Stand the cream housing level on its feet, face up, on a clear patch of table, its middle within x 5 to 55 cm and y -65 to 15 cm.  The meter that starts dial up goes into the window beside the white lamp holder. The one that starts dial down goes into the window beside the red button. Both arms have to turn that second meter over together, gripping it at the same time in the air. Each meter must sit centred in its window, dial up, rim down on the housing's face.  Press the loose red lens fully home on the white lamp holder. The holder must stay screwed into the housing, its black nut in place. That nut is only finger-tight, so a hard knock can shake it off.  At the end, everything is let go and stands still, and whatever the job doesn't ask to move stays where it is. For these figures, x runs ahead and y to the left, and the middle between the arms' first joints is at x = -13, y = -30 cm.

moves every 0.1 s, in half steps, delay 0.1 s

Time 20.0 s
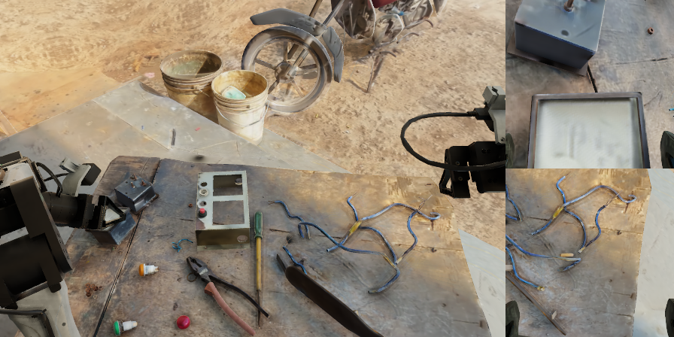C543 R581607354497590544600502502098 L424670392555569547583459463096

L504508499
L505508497
L505508497
L505508497
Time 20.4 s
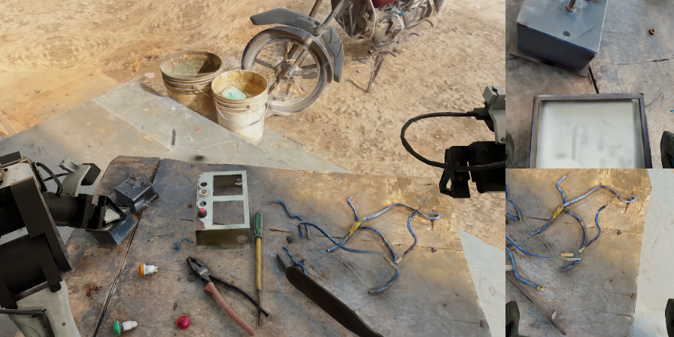C543 R581607354497590544600502502098 L423670392555569547584459463096

L505506497
L505506497
L502504498
hold
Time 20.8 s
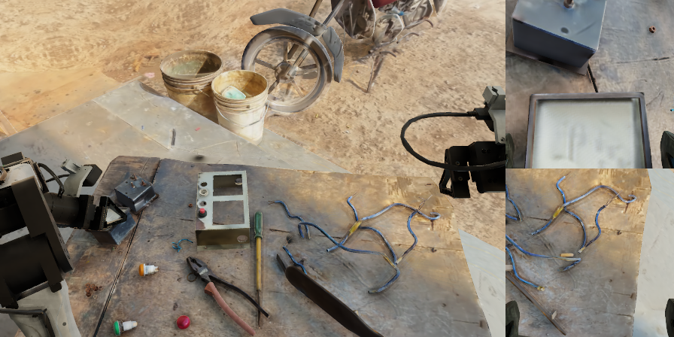C543 R581607354497590544600502502098 L424671392555570546583459464096

hold
hold
L500500500500500500460
L500498500500500500460
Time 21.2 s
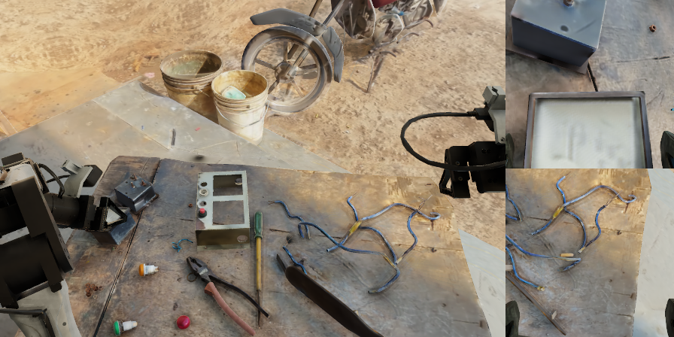C543 R581607354497590544600502502098 L424671392555570546583459464077

L500500500500500500460
L498500500500500500460
L498500500500500500460
L498500500500500500460
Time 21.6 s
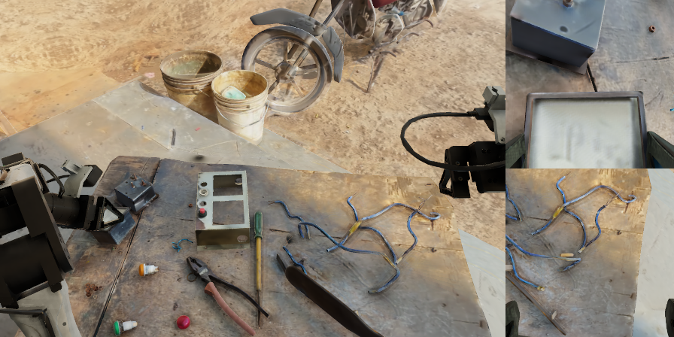C543 R581607354497590544600502502098 L424671392555570546583459464076

L495464503507500505490
L493428507515500510490
L489386507515500510490
L483344504515500510490
L482348514521500511490
L504340531528496516490
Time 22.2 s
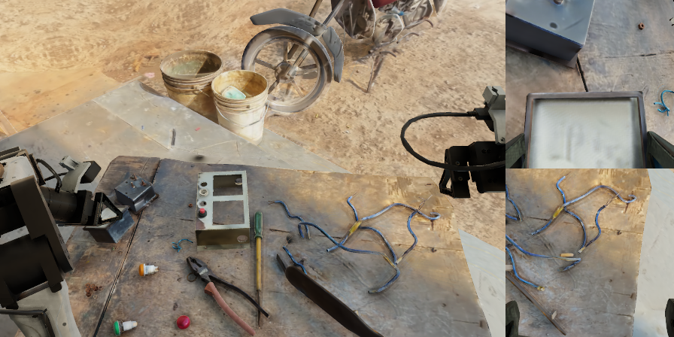C543 R581607354497590544600502502098 L424662391554571544584458465076

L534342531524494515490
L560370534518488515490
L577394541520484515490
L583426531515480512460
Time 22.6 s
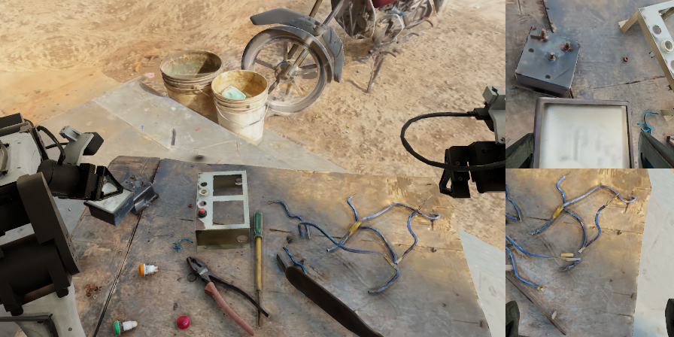C543 R581607354497590544600502502098 L434647399546570554588471463035

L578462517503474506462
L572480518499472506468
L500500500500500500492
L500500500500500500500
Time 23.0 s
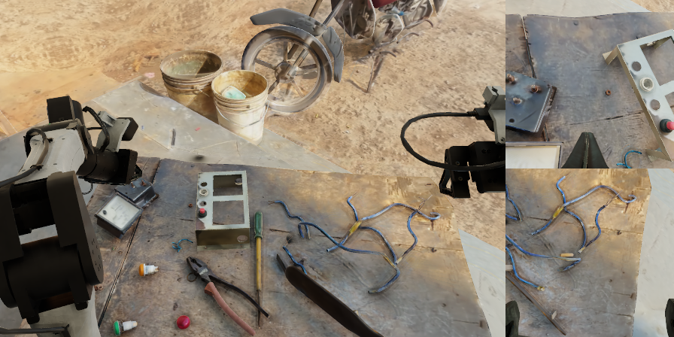C543 R581607354497590544600502502098 L446649402542572555590472468000

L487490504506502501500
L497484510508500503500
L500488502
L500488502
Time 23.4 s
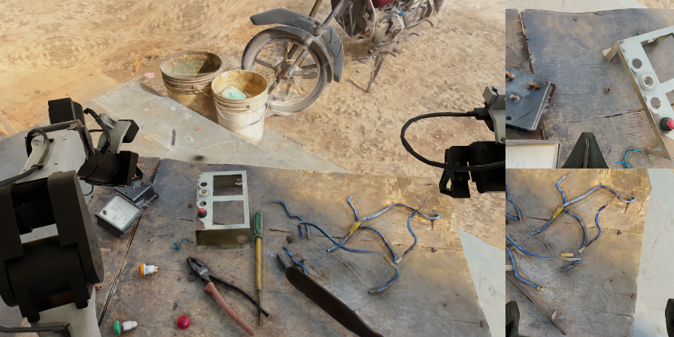C543 R581607354497590544600502502098 L443649402542572556591472468000

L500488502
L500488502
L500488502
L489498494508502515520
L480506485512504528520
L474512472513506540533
